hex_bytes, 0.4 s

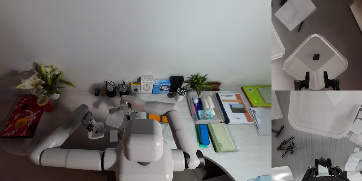R -61 1179 538, 4 100 4, 0 -4 100, 20. L -339 1139 436, 0 100 0, -55 0 -84, 34. Camera 1234, 0 82 57, 100 0 0

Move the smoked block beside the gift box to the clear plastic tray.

7F47B47FA8117E3814FFF800800800800800800848
